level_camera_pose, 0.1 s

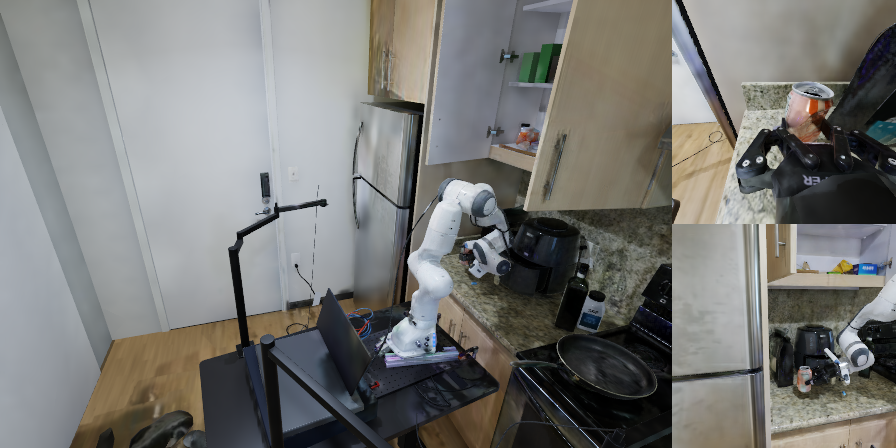R 705 898 1619, -9 32 94, 99 -4 11, 62. Camera 1013, 0 41 91, 100 0 0
R676725655491532594599496511062

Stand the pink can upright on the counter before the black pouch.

R672733659489525596599498512023
